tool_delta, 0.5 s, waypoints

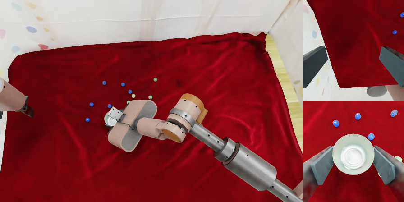R -105 656 201, -55 77 33, 50 -1 86, 53. L -353 546 183, 3 100 1, 100 -3 6, 78. Camera 695, 2 93 38, 100 -2 0

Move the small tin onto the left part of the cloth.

R495501505500500500510 L501502499500500500500
